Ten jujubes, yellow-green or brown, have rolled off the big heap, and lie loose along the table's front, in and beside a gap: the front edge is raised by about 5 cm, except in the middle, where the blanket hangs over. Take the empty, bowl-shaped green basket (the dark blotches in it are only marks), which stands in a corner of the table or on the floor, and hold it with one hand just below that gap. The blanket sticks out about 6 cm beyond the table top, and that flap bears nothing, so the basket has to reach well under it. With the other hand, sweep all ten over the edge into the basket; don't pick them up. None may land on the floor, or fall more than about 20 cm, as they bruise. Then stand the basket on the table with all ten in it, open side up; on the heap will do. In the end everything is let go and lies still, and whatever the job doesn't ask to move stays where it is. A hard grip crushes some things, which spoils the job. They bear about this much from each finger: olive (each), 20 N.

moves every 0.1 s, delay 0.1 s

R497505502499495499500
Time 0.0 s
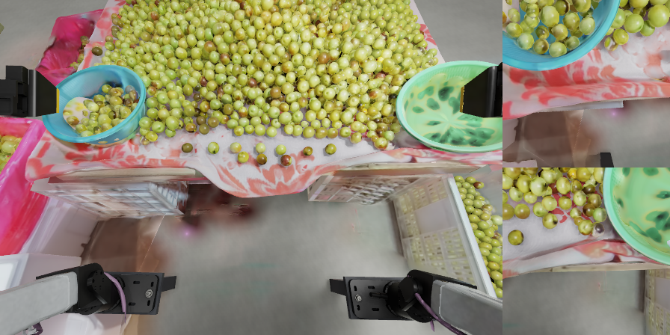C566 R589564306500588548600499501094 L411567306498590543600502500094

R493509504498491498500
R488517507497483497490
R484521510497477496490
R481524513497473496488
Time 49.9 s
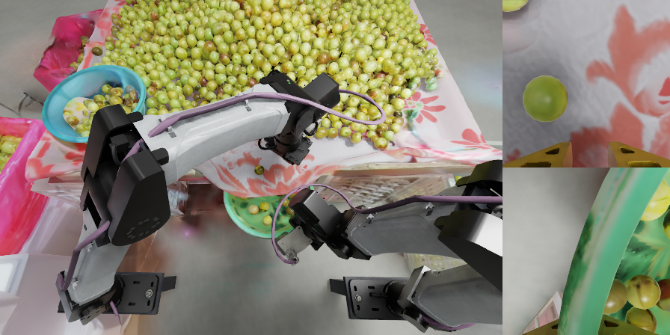C566 R532662280478595524435468569008 L522626319514597520580501439018

L500491525506487497500
L499497529506485498500
L500502534507484498500
L501501528506487498500
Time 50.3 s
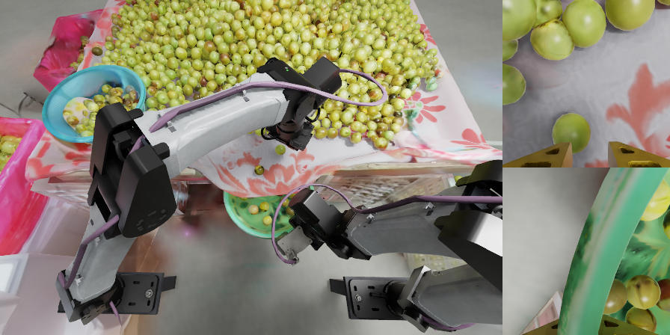C566 R532662280478595524435468569008 L524622328516594529587500450018

L498511521503491500500
L497519516501494501500
L499526512501496501500
L498532507501497501500
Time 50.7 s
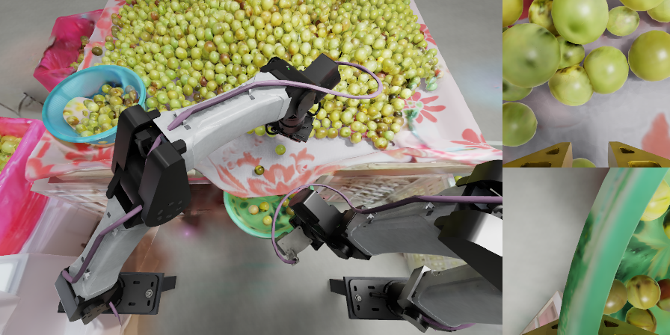C566 R532662280478595524435468569008 L526628336515593533590500457018

L496529503
L496527502
L497512500501499500500
L496501497501500501500
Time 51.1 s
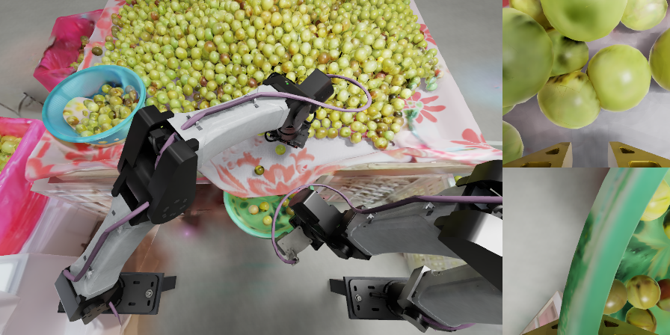C566 R532662280478595524435468569008 L525635336515593533590501457018

L493497492499501502500
L491496487498502502500
L489494483497504502500
L489488480497506502500
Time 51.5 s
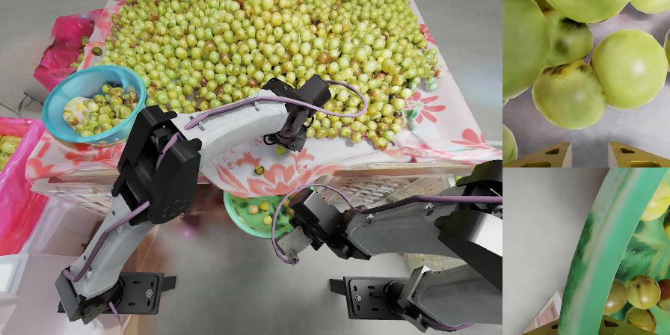C566 R532662280478595524435468569008 L524637334514594532590501457018

L484488472494509503500
L481487466493511504500
L476487459491513505500
L473486455490514506500
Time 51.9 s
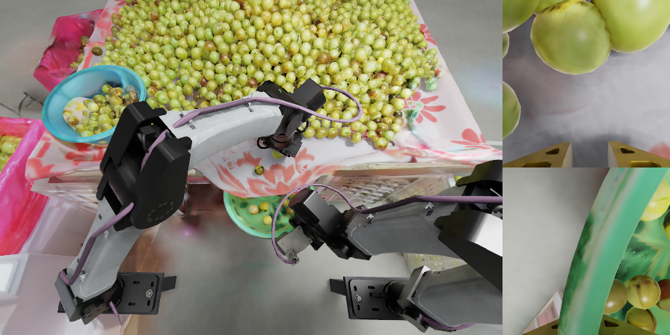C566 R532662280478595524435467569008 L519637328513596525587502450018

L479486463492512505500
L476486463492512505500
L474486462492513505500
L477486467494511504500
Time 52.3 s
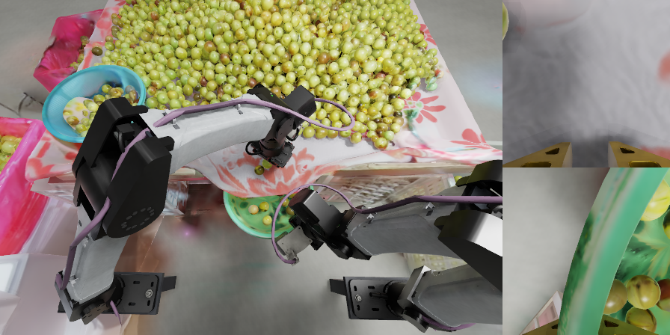C566 R532662280478595524435467569008 L513637320510598517582502442018

L475485466495509503500
L472486465496508502500
L472466474497498501500
L480444488499489500500
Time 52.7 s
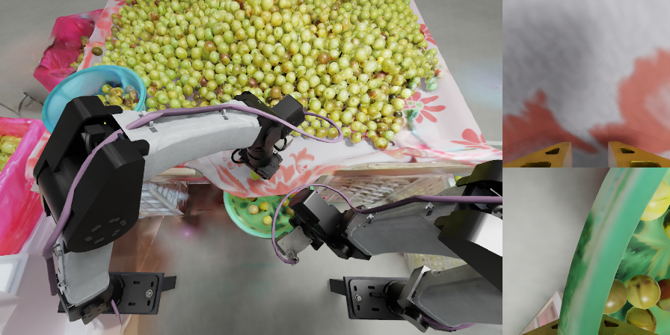C566 R532662280478595524435467569008 L503636309505599509577502436018

L482426505501482498500
L475419513501476499500
L465421514500474500500
L459426511498473502500
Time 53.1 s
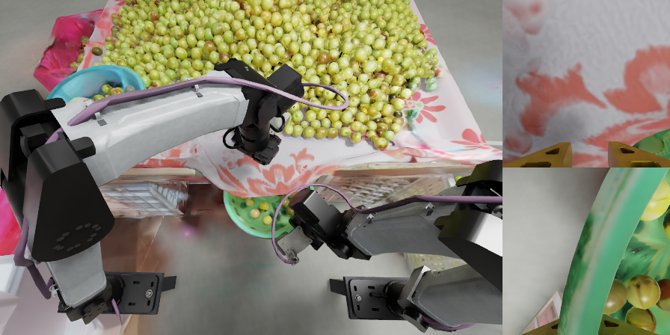C566 R532662280478595524435467569008 L503619315508599513586500449018

L466449499496481504500
L474471490496488505500
L482492483495494506500
L485498483495497506500
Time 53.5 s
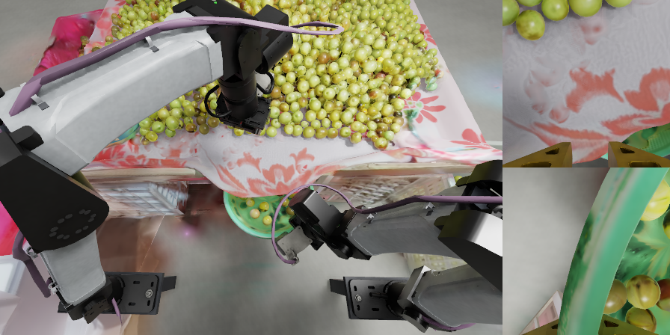C566 R532662280478595524435467569008 L496604320506599514594499466018

L489497487497498504500
L491496489498499503500
L493496491
L494495493
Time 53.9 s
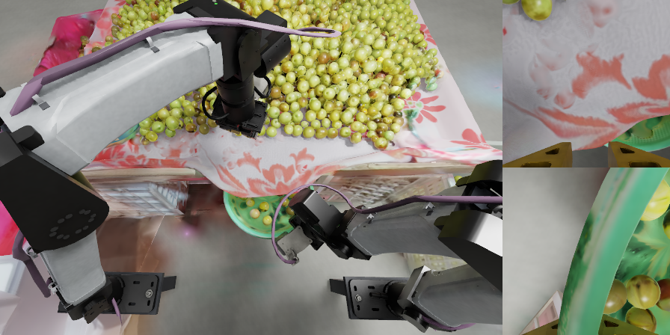C566 R532662280478595524435467569008 L494604319503599512594501467018

L497493496
L499492498
L501495500
L502499501
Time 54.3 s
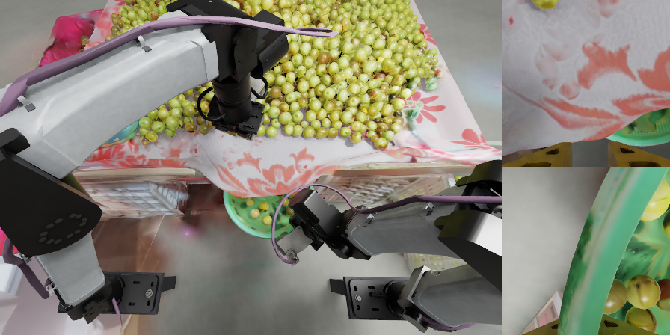C566 R532662280478595524435467569008 L492602317503599512595501468018

L502501501
L502502501
L502502501
L502502501
L502502501
L501502501
L501502501
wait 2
R497500489 L487500498501497500500
R494500477 L473499496502494500500
R492500468 L459496494503491500500
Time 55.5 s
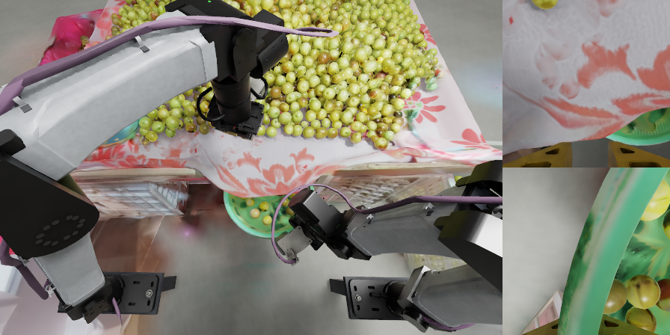C566 R531662279478594525435467569008 L492604316502599511595502467018

R494500463 L453487498507488498500
R497500465499504499492 L452483503509487497500
R501500477500505499492 L467487504508490497500
R503501478500506498492 L468491503507490498500
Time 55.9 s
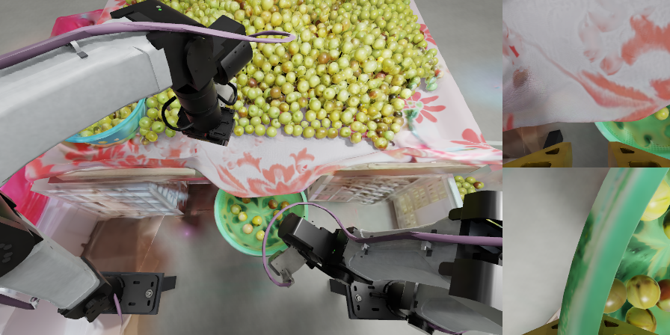C566 R525661267475594523433466566008 L476601313500599514598503478018

R505502476500506497492 L465495502506490498500
R505502472500505497492 L456495499506488498500
R507502477500504497492 L465492501506490498500
R508502479500505497492 L466490501507491498500
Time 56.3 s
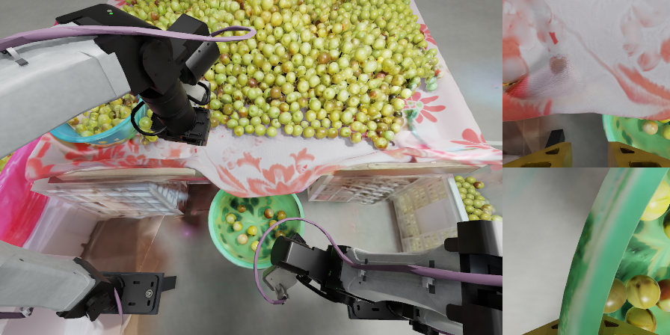C566 R523661260474594523434466566008 L466601312499599517599503486018

R509502479501505496492 L465493501507491498500
R507502474502504495492 L455495498506489499500
R508502480501504496492 L465494499505491499500
R504496479502505496492 L481494502505495499500
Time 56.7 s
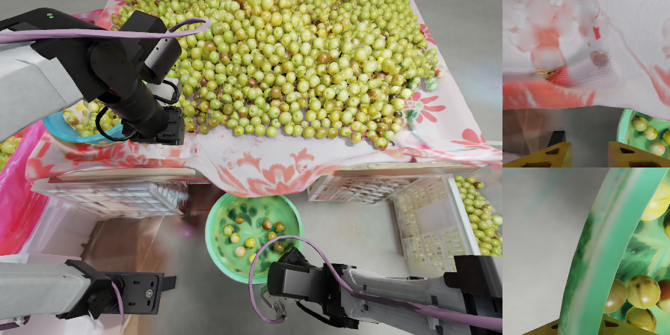C566 R522662250475594521433467566008 L453599311499598521600502499018

R501491475503506497492 L494497503504499500500
R501489477504505497492 L497501503
R501480480503505497492 L497501502
R506473488504507496492 L497500502
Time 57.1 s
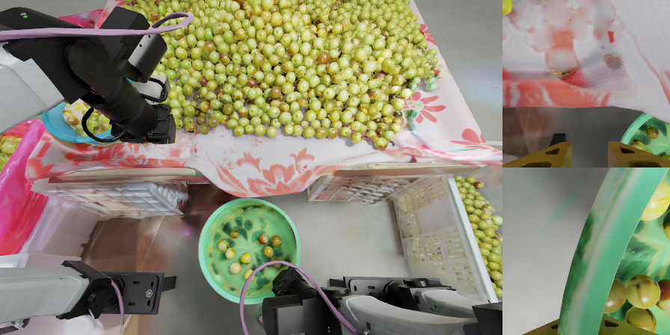C566 R519659241474594520433467566008 L452598311499597523600501500018

R509463496505507495492 L497500502
R512458499505506494492 L497499502
R516457505506505493492 L498497502
R519458509506504491492 L498498501
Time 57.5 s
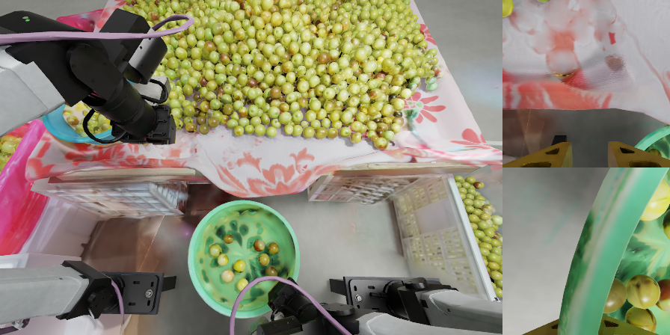C566 R515645236471594519438466570008 L452599312498597524600502500018

R521471510507503490492 L498499501
R520470510507503490492
R519467510507502491492
R517466509506502493492
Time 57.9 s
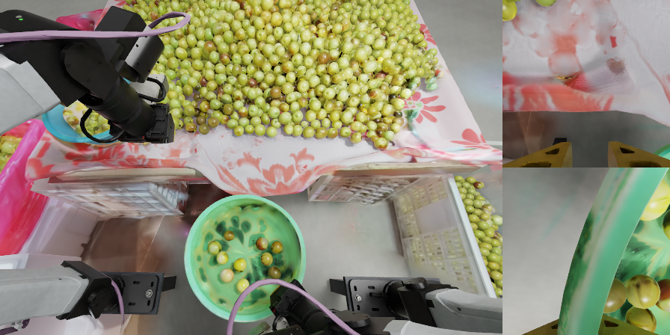C566 R516635236474594520438467571008 L451598312498597525600502500018

R513461508506502495492
R513459509506502494492
R514461509507502493492
R517459514507503494492
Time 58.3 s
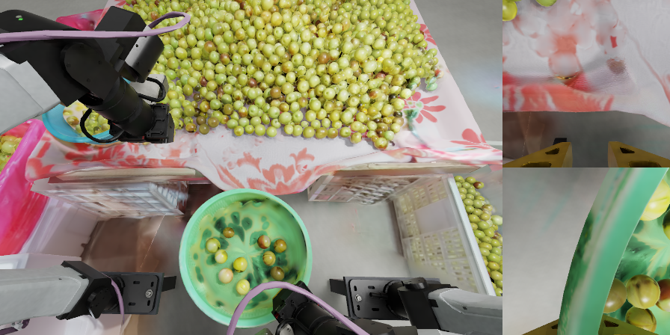C566 R515621236474594521439468572008 L451598312498597525600502500018

R521459519507504494492
R524458524506504493492
R528463533507506493492
R531470539507507493492
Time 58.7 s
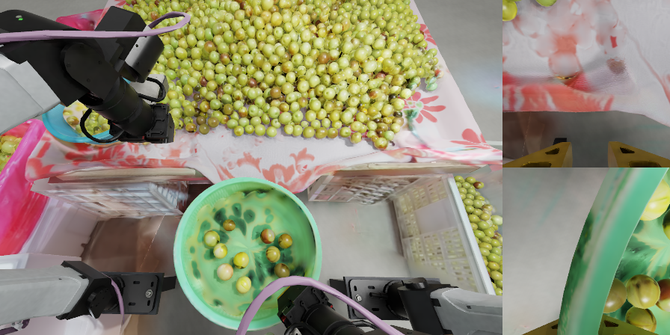C566 R517608240474594522443467575008 L451598312498597525600502500018

R535476542507506492492
R529484531506503492492
R528487531506502493492
R527490533505502494492
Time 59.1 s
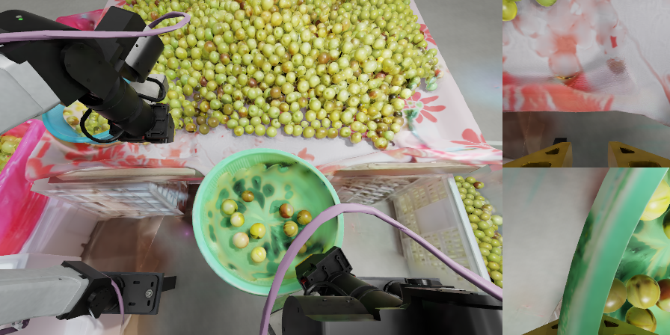C566 R523603249478594526448466579008 L451598312498597525600502500018

R526492534505503495492
R528493536504503495492
R528495535503502494492
R524497527502501494492
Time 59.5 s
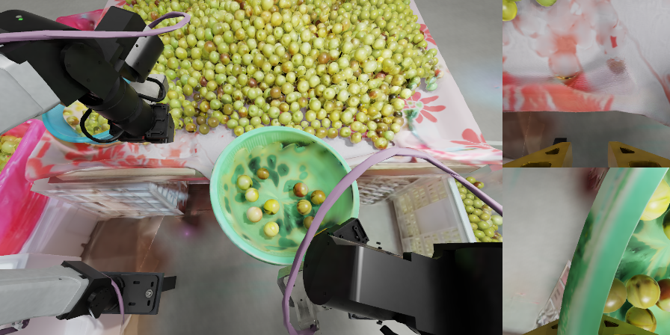C566 R530600262480593530456464582008 L451598312498597525600502500018

R525497527502501494492
R525497527501500495492
R521497522501499496492
R522496525502501497492
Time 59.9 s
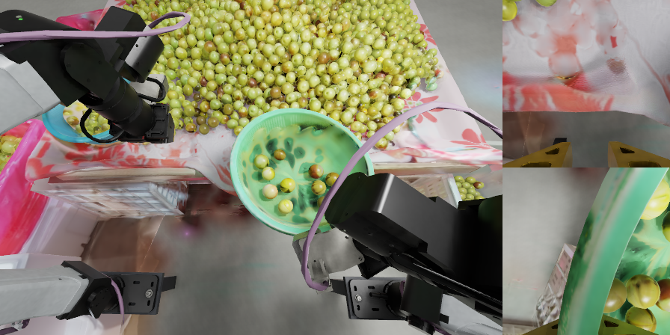C566 R537599271485593532460464585008 L451598312498597525600502500018

R522495526502500497492
R518496522
R520495526502501498492
R519493527502501500492
